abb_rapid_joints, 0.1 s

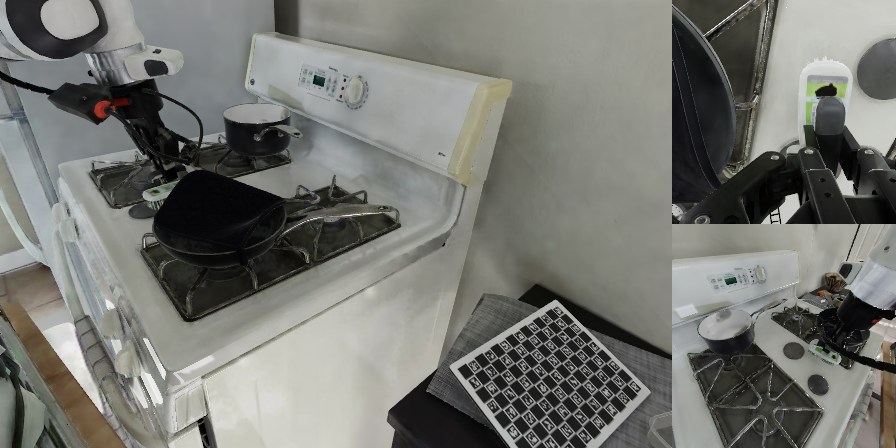R joints -21 -26 54 -156 22 144 11, 377 187 102, 16 -4 -99, -2 100 -5, 20. Camera 72 -467 409, 66 54 -53, 65 -76 4
MoveAbsJ [-20.8,-25.8,53.7,-155.6,22.5,144.5,11.4], vmax, fine, tool0;
g_MoveTo 19.8;

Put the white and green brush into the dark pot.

MoveAbsJ [-15.7,-34.3,47.2,-153.8,24.1,134.9,8.6], vmax, fine, tool0;
g_MoveTo 0.3;
